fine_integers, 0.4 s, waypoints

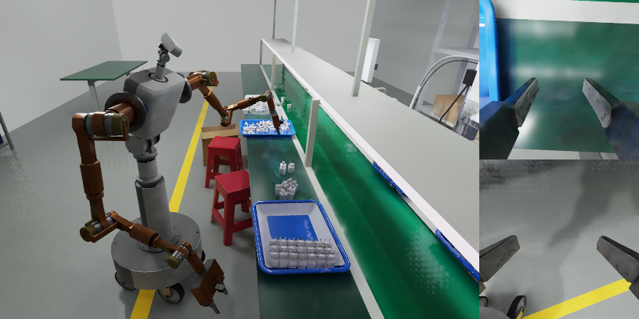R 606 -442 -189, 49 -2 -87, -1 -100 1, 84. L 592 728 110, 27 11 -96, 35 -94 -1, 46. Base. Head 48 45. Camera 919 -1168 857, -27 85 -45, 95 31 0
60564,-44241,-18932,30245,-148,7982,8380,59229,72776,10996,-30005,-5444,-4377,4613,0,0,0,8367,7863

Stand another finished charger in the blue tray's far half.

60561,-44232,-18946,30237,-155,7998,8380,64484,60115,10976,-30055,-6082,-3540,4698,-1,0,-5,8342,7840
